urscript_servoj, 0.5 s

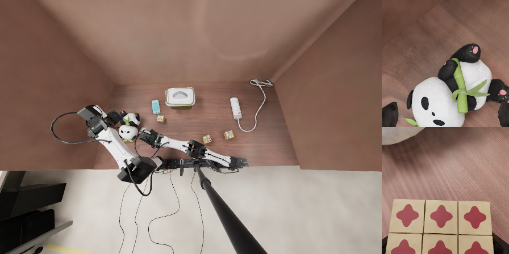R joints 74 157 139 -32 11 12, 224 380 35, 37 54 -76, 82 -57 0, 58. L joints 44 82 82 -49 0 0, 273 533 272, 45 46 -76, 72 -69 0, 81. Camera 26 45 891, 30 -1 -95, -1 -100 0
servoj([1.2874, 2.7327, 2.4209, -0.5671, 0.2004, 0.2076]) # right
rq_move(103) # right
servoj([0.7704, 1.4383, 1.4368, -0.8611, 0.0079, 0.0034]) # left
rq_move(40) # left

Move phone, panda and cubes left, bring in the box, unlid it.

servoj([1.2883, 2.7197, 2.4110, -0.5656, 0.2079, 0.2023]) # right
rq_move(27) # right
rq_move(43) # left
